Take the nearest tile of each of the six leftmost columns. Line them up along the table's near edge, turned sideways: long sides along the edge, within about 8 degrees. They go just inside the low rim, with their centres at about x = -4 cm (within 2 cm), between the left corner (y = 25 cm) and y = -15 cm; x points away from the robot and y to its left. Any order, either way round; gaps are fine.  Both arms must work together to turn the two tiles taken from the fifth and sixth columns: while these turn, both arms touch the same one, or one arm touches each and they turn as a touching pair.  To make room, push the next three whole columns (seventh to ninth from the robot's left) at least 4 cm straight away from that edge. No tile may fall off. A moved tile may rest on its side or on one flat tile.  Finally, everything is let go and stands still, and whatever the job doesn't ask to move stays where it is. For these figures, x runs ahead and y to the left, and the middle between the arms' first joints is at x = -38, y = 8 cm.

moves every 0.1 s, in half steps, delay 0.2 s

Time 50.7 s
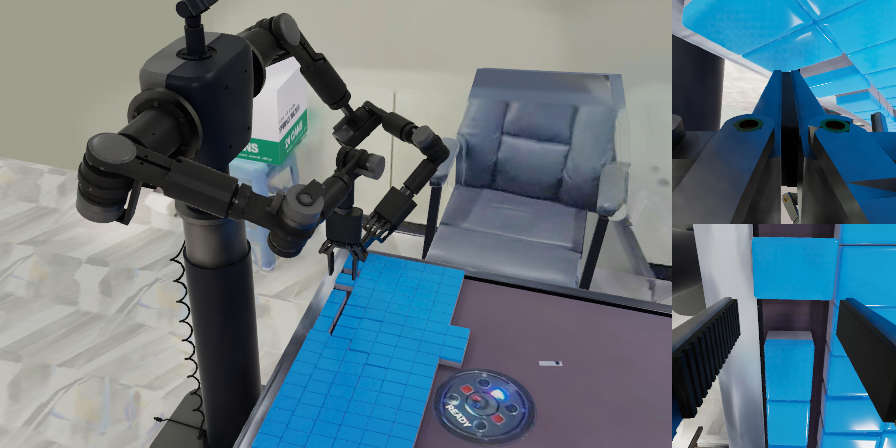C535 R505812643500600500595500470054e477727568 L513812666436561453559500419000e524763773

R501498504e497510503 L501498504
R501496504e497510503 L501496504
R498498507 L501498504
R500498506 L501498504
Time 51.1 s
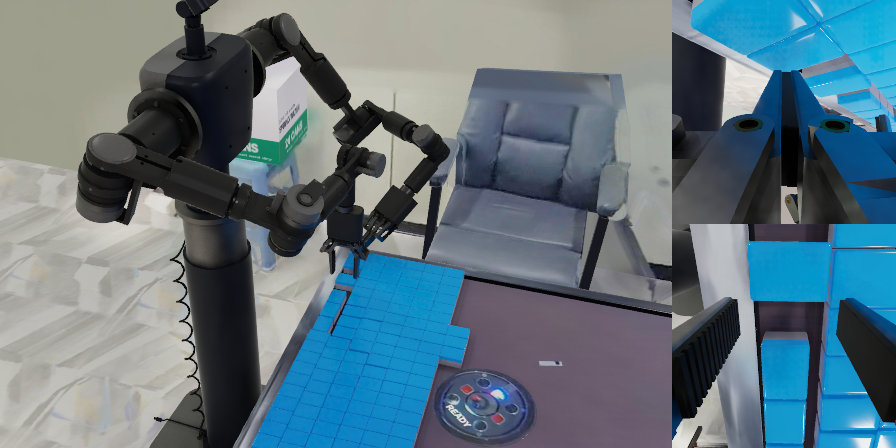C535 R506812644500600500595500470054e477728568 L514811667436561453559500419000e524763774

R501496504 L502498506
R501496504 L502498506
R501498504 L501498504
R501498504 L501498504
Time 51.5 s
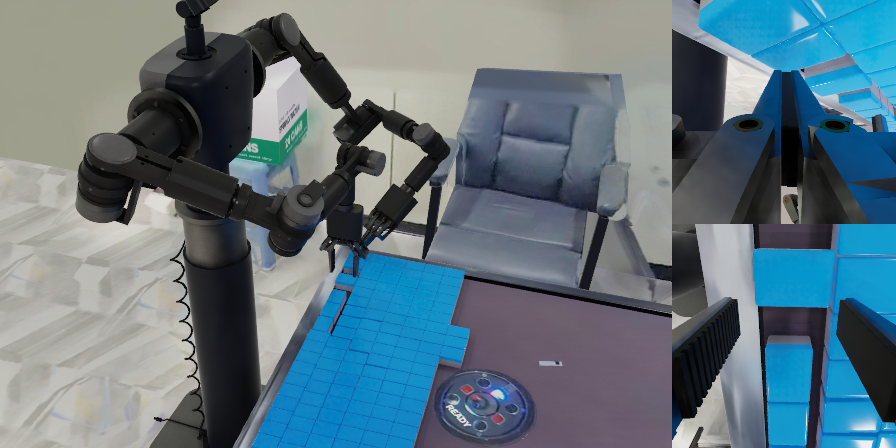C535 R506811645500600500595500470054e477728569 L514811668436561453559500419000e524763775

R501498504 Le507492508
R501498502500544500500 Le506492506
R500498500500590500500
R499500503502598499500
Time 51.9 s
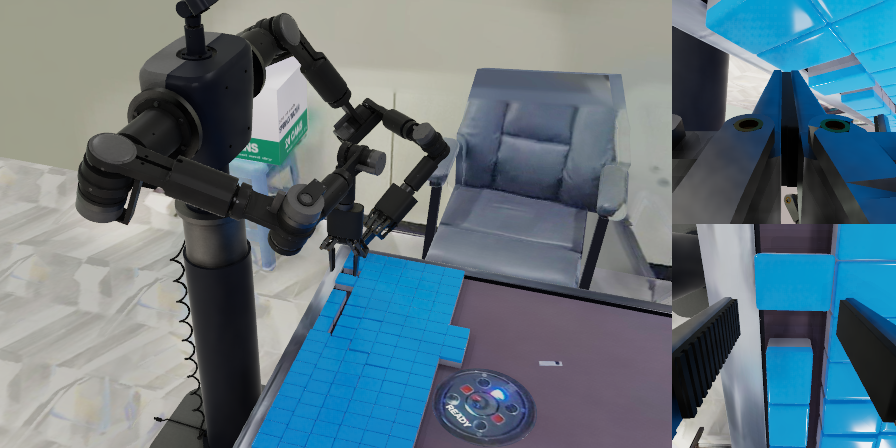C535 R506811645500600500593500463054e477729570 L514811669436561453559500419000e524762776

R499500503502598499500
R497500503501598502500
R497502503501598502500
R497502503502598499500e486536509
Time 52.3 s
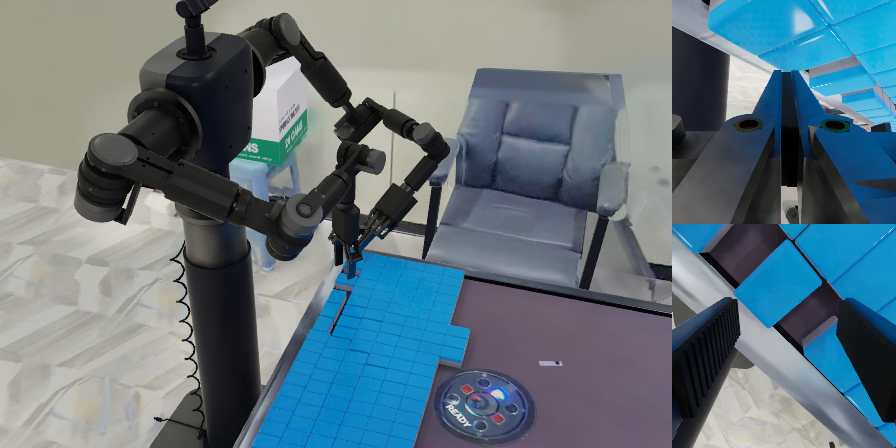C535 R506810645500600500541499409054e476733571 L514811669436561454559500419000e524762776

R497500503502598499500
R496500506503554501500
R497500503501510502500
hold
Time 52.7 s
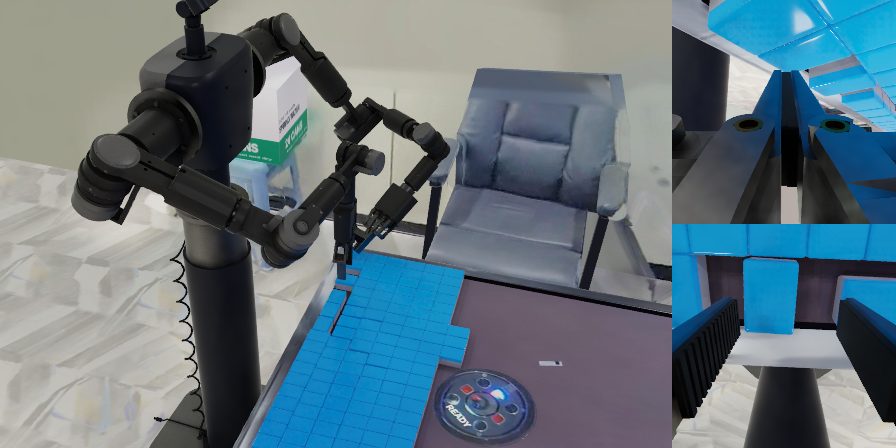C535 R506811646500600500472500404054e473739573 L514811669436561454559500419000e524762776

hold
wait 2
R504512505
R506522511
R501518510
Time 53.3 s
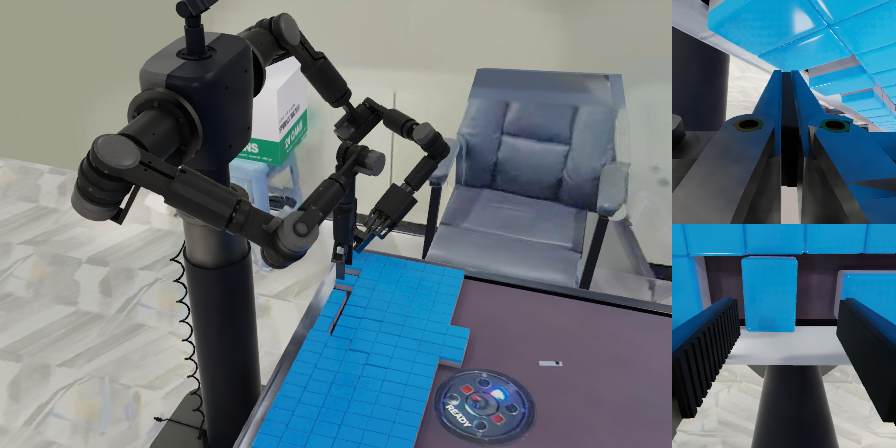C535 R506811646500600500470500405054e473739573 L514811669436561454559500419000e524762776

R501518510
R504524511
R501516508500502500500
R499514503
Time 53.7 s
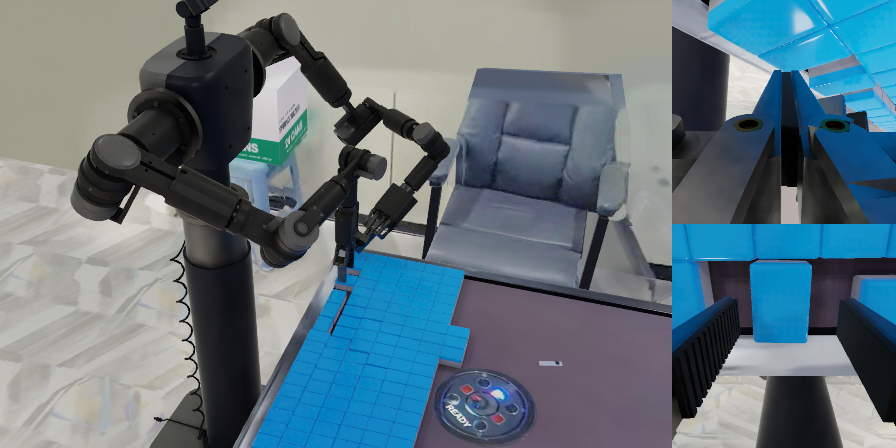C535 R507815648500600500469500405054e473741575 L514811669436561454559500419000e524762776

R500518500
R499520498
R499518498
R499516498500500500488
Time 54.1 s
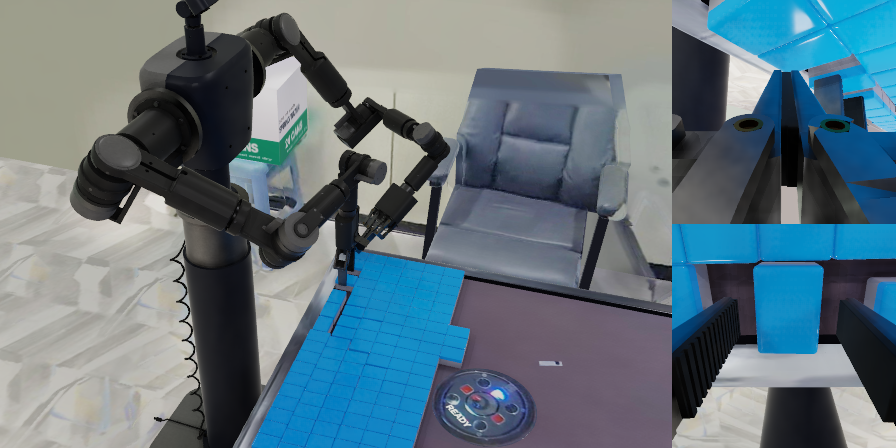C535 R508818648500600500469500405054e472742576 L514811669436561454559500419000e524762776

R498514501500500500488
R498508501500500500476
R500502500501500502485
R500486500500500500491
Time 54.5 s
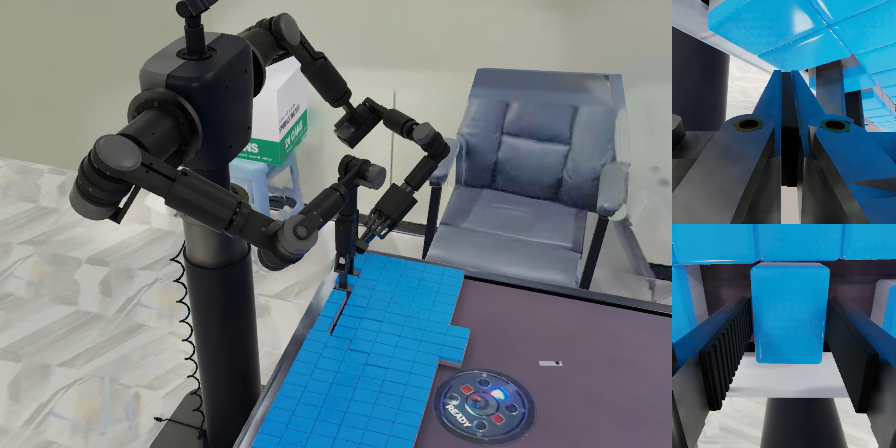C535 R507821649500600500469500405038e471743576 L514811669436561454559500419000e524762776

R499474498500500500491
R499466498500500500491
R501464496
R497470484
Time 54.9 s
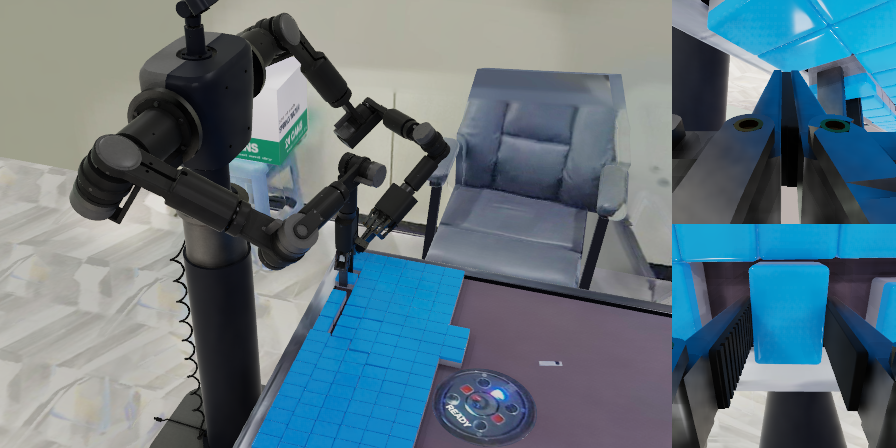C535 R507819648500600500469500405036e472742576 L514811669436561454559500419000e524762776

R492476473
R497488480500454500490
R502498493500410500490
R502500495499402498490
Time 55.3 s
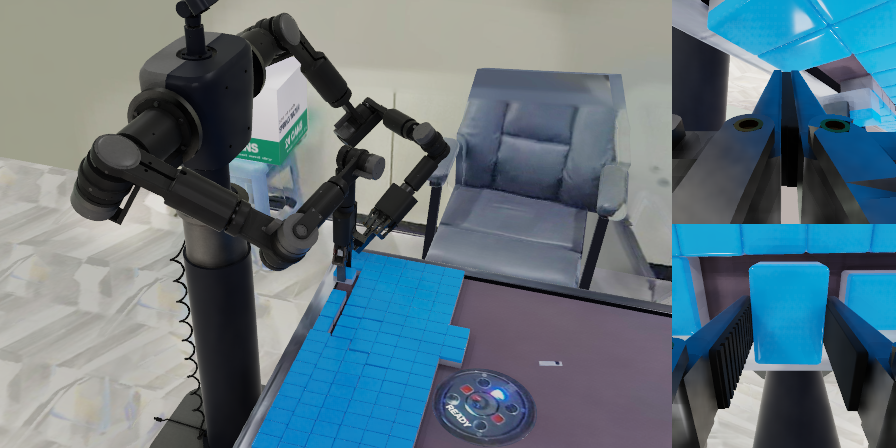C535 R506813645499600500477500403036e473740573 L514811669436561454559500419000e524762776

R503500497499400498490
R503498497499402498490
R503498497499402498490
R502500495499402498490
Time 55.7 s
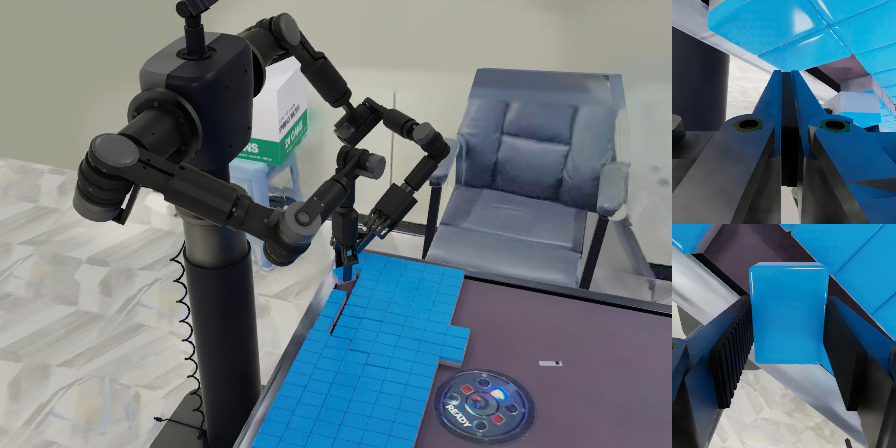C535 R505812645500600500551501414035e475735570 L514811669436561454559500419000e524762776

R502500495497400499490
R503500497498446501490
R504500499500492500490
hold
